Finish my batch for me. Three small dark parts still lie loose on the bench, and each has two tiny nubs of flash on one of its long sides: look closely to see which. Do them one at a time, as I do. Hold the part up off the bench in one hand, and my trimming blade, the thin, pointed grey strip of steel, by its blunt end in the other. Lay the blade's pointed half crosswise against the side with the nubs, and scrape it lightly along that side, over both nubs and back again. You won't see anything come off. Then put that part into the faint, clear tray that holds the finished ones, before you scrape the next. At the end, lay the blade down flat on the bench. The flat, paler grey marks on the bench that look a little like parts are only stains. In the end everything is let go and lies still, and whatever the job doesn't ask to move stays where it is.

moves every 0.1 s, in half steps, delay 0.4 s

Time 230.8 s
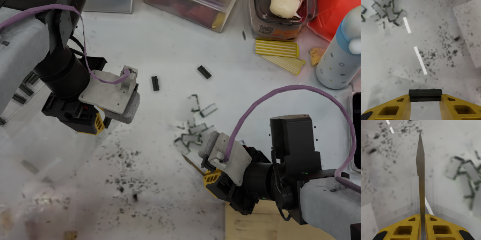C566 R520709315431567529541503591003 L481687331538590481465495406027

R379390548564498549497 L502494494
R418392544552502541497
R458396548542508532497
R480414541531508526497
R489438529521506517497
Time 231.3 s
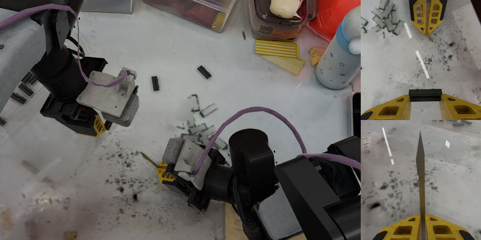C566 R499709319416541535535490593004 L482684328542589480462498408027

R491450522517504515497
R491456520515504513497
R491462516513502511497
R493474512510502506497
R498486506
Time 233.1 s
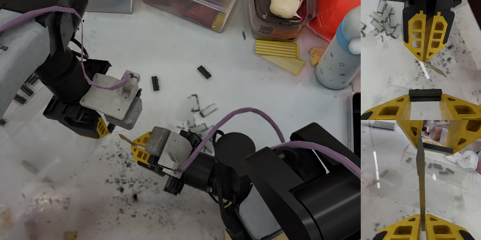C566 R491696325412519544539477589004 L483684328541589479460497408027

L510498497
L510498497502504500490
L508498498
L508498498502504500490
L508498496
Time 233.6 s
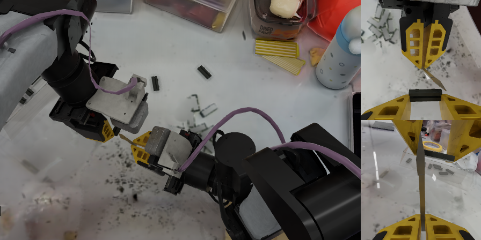C566 R491696325412519544539476589004 L485684326541589478457497410027

L510498495
L512498493500506500490
L514496493
L500500500500500500490
R500500500
hold
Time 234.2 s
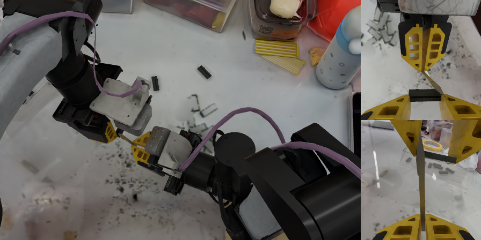C566 R491696325412519544539477589004 L486684326540589478456498410027

hold
R500500500490502505497 L502496500
R500500500480504509497 L502494498498500496490
R500500500469506514497 L502494498
R500500500465506516497 L502494498
R500500502461508518497 L504494496
R500500502461508520497 L504494496
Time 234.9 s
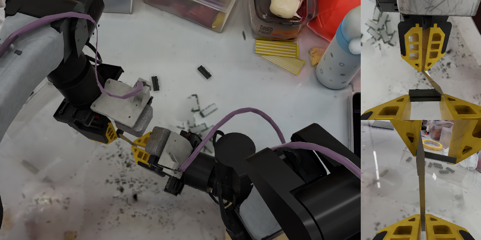C566 R491696325412520544540478589004 L486684326539589478456498410027

R500500502459508520497 L504494496
R500500502459508520497 L504494496
R500500504469506514497 L502496496
R502500504480506509497 L502496498
R502500504488504505497
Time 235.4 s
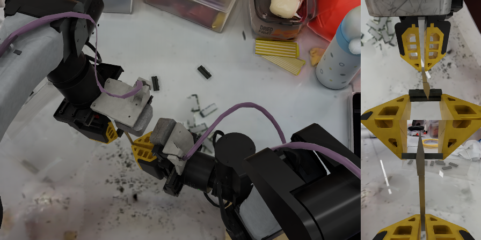C566 R491696324412520544544499590004 L486684326540589478456498410027

R502500504492502504497
R502502504494502502497
R502502504
R502502504
R502502504
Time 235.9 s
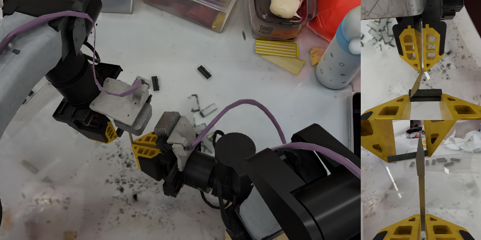C566 R491696324412520543546514588004 L486684326541589478456498410027

hold
hold
R500502502510498495497
R500502502523496489497
R500502502533494484497
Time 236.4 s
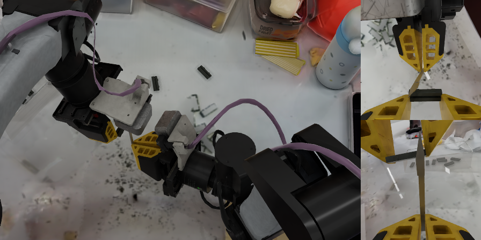C566 R491696324412520543546516587004 L486684326541589478456498410027

R500500502541492480497
R498500500545492480497 L504502502
R496500500547490478497 L504502504
R496500498547488478497 L504502506
R494498496549488478497 L504502506
R494498496537490484497 L504502506
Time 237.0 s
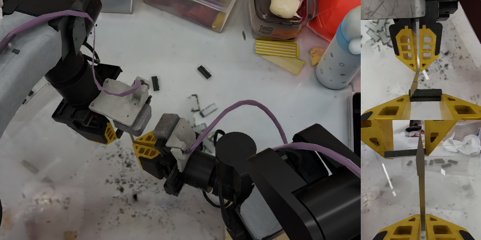C566 R492696325413520545546503589004 L486684325540589477456496410027

R494498494527492489497 L504502506
R494498494516492493497 L504502506
R494498494512494497497 L504502504
R492498494510494497497 L502500504
R492498494508494498497
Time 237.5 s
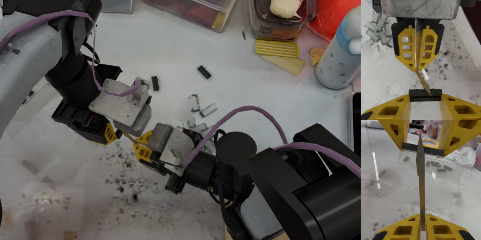C566 R492696326413520546542479589004 L486684325540589477456496410027

R494498494506494498497
R494498494504494500497
R494498494
R494498496
R496500498
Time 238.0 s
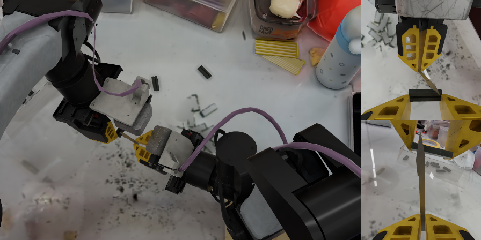C566 R492696326413520546540474588004 L486684326541589478456498410027

R496500498
hold
hold
R508502494494502502497 L479502511500492502490
R518502491490502505497 L461502520500486502490
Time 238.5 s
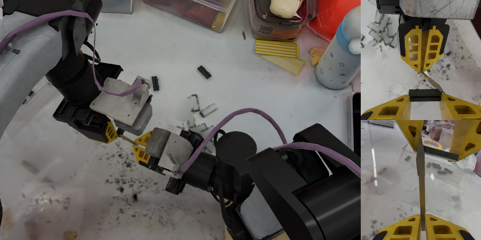C566 R492696325412520544538473588004 L487684326541588478456498410027

R542508500477506511497 L433514549505486512490
R565518513465508514497 L410528574509490522490
R583528526457512516497 L393542589512494533490
R583532526453512518497 L384558586510500543490
R552522511465506514497 L378560580510502547490
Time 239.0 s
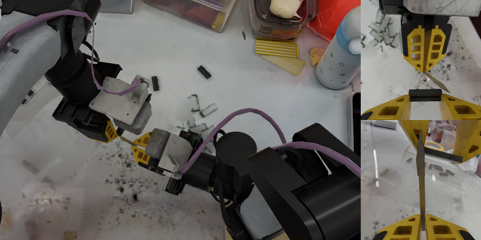C566 R492695324411518542537474589004 L486683327542588479458498409027

R526510501477502511497 L376556582512504549490
R510502497488500507497 L372554582511504551490
R508502498490502505497 L370556584513502551490
R510504502492504504497 L370558584511502551490
R512504503492506502497 L368560581510502549490
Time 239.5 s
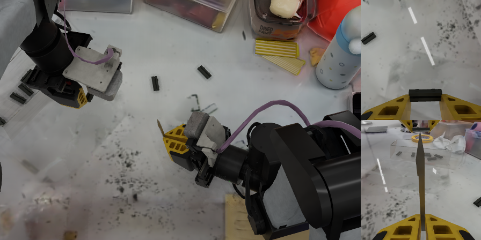C566 R504699329413520544544495589004 L471689344532594488462501408027

R510504502494504500497 L397544555506502540490
R508504502 L425530524502500530490
R506504500 L448516501499500522490
R504504498 L458512498497500518490
R502502498 L462510494497500516490
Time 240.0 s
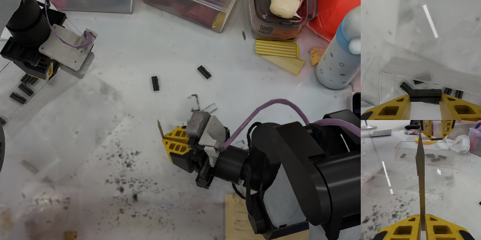C566 R504699328411518542543499590004 L454698362511599497460502408027

L464510494497498514490
L468510494497498512490
L474510495496498510490
R500496500 L484508493496498506490
R500496502 L494506494
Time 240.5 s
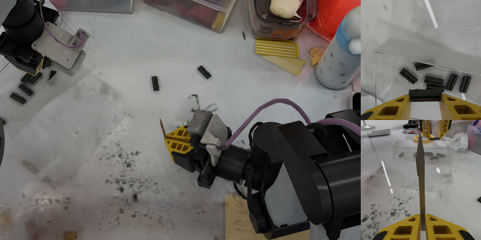C566 R505700329412519543544501590004 L450699364504600499459501409027

L500506494
L502506494
L502506494
L502506496
L502504496
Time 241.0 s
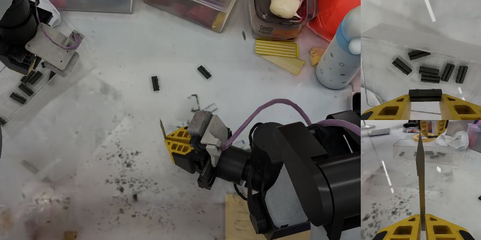C566 R505700328412520543544502590004 L446700364499600499460499408027

hold
hold
hold
hold
hold
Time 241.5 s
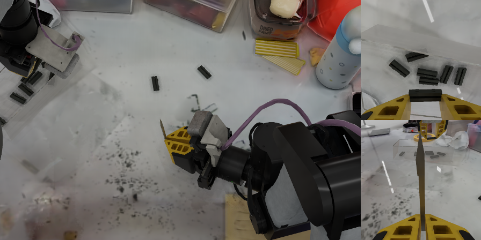C566 R505700328412520543544502590004 L446701363499600497460497408027

L496512498
L490528494
L492548496
L496554508508498498490
L499544520512500499490
L501536526514500499490
L503518528512500499490
L501510522510500499490
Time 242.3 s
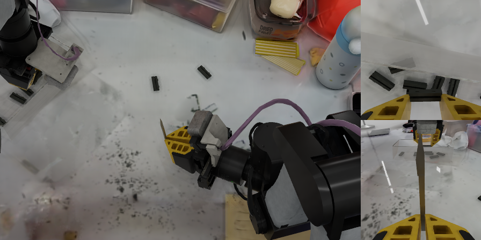C566 R505700328412520543544501590004 L445707359499600492461493408027

L501504518506500498514
L501502514506500498508
L501502514506500498507
L501502514
L501502510
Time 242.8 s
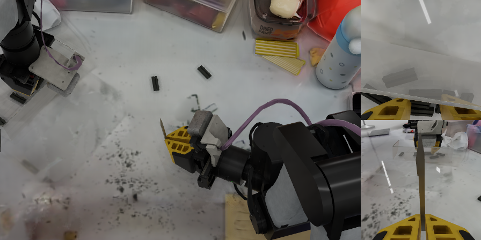C566 R505700328412520543544501590004 L445713361499600495461495408027

L502502506
L500502504
L500476500
L500448496
L500422496
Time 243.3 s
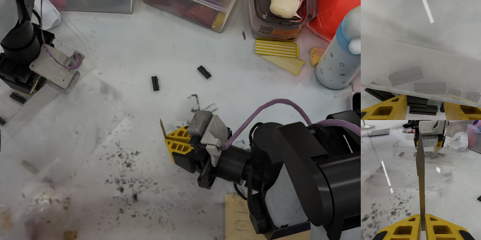C566 R505700328412520543544501590004 L445713362500600498461498408035

L500402498
L510396495500498500500
L523396489498494500500
L551426483498486500500
L573456482498478500500
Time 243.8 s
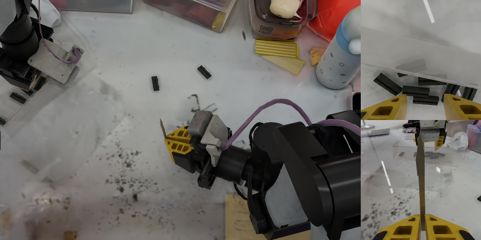C566 R505700328412520543544501590004 L445709363500600498461498408035

L591484477496474500500
L597490481498470500504
L591496485498466500500
L583502488498464500500
L584508492498464500500
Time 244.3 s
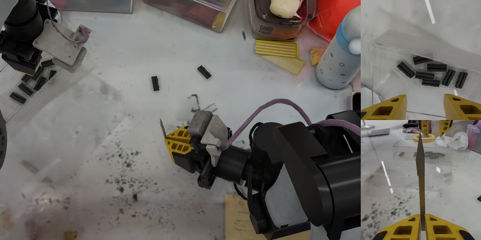C566 R505700328412520543544501590004 L451699364500600498467499406035

L588512494500464500500
L588508498502464500500
L590504499504464500505
L590504505504462500505
L582504502504464500500
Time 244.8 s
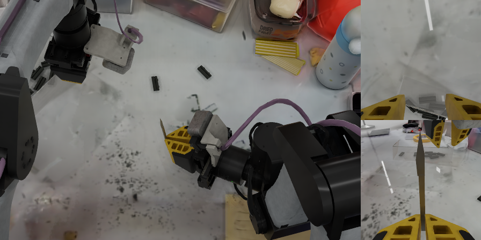C566 R505700328412520543544501590004 L469701362500600497482497402038

L558500501502470500500
L546498496500474500500
L542496498500478500500
L540496498502482500500
L536496496500484500500
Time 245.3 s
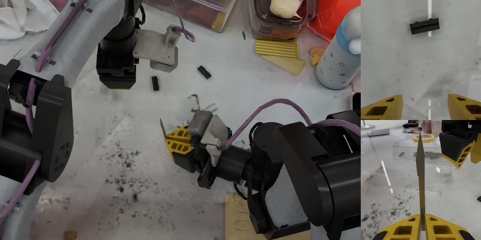C566 R505700328412520543544501590004 L486705361500600497500497400043

L534496494500488502500
L532492496502490500500
L526492495502490500500
L522492495502492500500
L524494497502492500500
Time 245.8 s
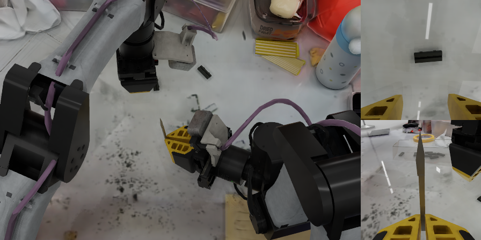C566 R505700328412520543544501590004 L493708361500600497511497401043

L524494499502494500500
L520492499
L514488497
L510486497
L508486498
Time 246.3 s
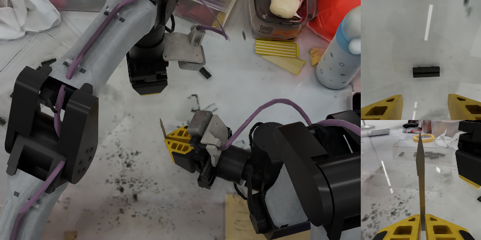C566 R505700328412520543544501590004 L497709361500600497515497401043

L508486498
L508486498
L508488498
L506490498
L502494500
